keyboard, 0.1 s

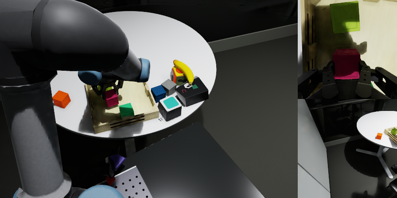R -173 786 703, 0 100 0, 91 0 42, 41. Camera 854, -1 76 65, 100 1 0

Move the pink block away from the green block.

> f4 x40
